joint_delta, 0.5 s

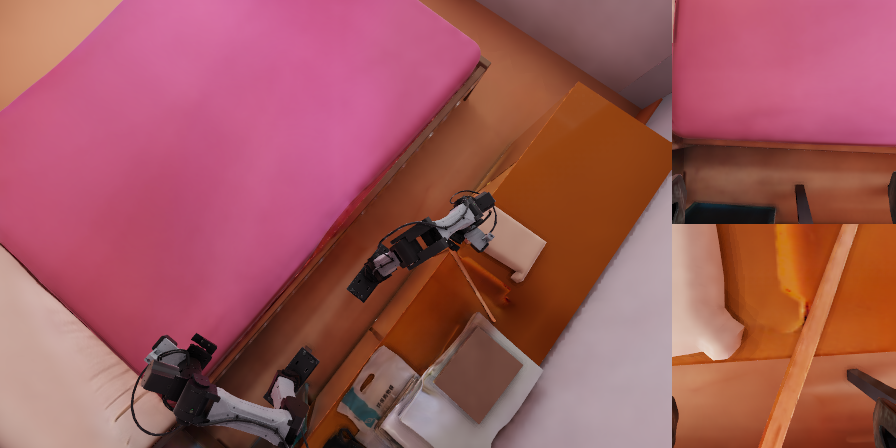R joints -110 102 66 -50 22 74, -170 -516 420, -38 5 -92, 8 100 2, 98. L joints 14 76 99 -83 5 12, 275 281 678, 50 3 -87, 1 -100 -3, 98. Camera 56 -87 1728, 12 -15 -98, -79 -62 0

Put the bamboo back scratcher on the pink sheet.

R415528472524555615500
